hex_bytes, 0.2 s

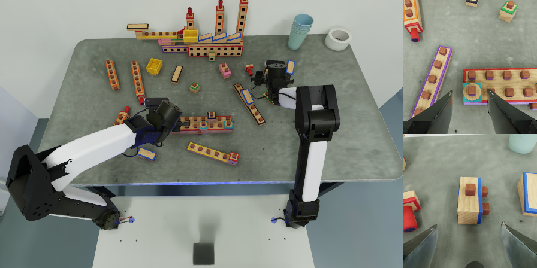R 285 782 715, 11 51 85, 99 -1 -13, 64. L -133 693 435, -3 73 69, 100 2 2, 35. Camera 823, -1 88 48, 100 1 0

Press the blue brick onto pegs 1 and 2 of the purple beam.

8028048307F380F82147F8008008008008008009A6
